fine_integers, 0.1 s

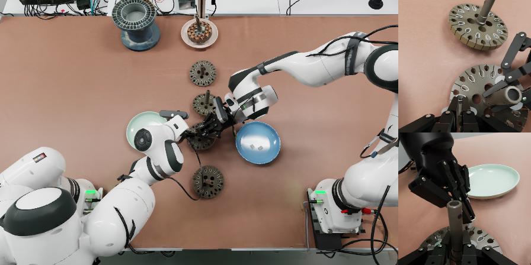R 266 18 57, -27 82 -51, 96 22 -15, 18. L 266 71 53, 39 -35 -85, -22 -93 29, 8. Camera -93 25 1043, 34 0 -94, 0 -100 0
26628,1831,5687,-14236,-16396,-6339,1779,26604,7141,5330,27299,-2154,6094,809

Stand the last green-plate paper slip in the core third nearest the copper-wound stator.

26516,1936,5389,-14271,-16388,-6300,0,26612,6870,4278,27277,-2053,6013,14
